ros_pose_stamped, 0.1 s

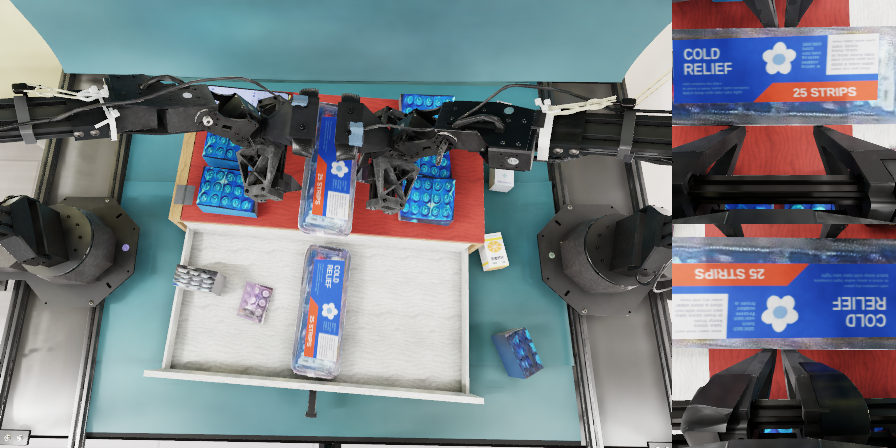R 106 -34 154, 4 48 -88, 100 -7 1, 0. L 115 64 162, -1 -51 -86, -100 7 -3, 63. Camera -163 5 806, 28 0 -96, 2 -100 1
right_pose: {position: {x: 0.1056, y: -0.0340, z: 0.1539}, orientation: {x: -0.706, y: -0.663, z: -0.187, w: 0.165}}
right_gripper: {position: 0.0000}
left_pose: {position: {x: 0.1152, y: 0.0641, z: 0.1623}, orientation: {x: 0.653, y: -0.709, z: 0.189, w: 0.184}}
left_gripper: {position: 0.0631}

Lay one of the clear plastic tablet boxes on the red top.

right_pose: {position: {x: 0.1375, y: -0.0244, z: 0.1541}, orientation: {x: -0.704, y: -0.659, z: -0.198, w: 0.177}}
left_pose: {position: {x: 0.1412, y: 0.0564, z: 0.1538}, orientation: {x: 0.658, y: -0.705, z: 0.182, w: 0.192}}
left_gripper: {position: 0.0636}
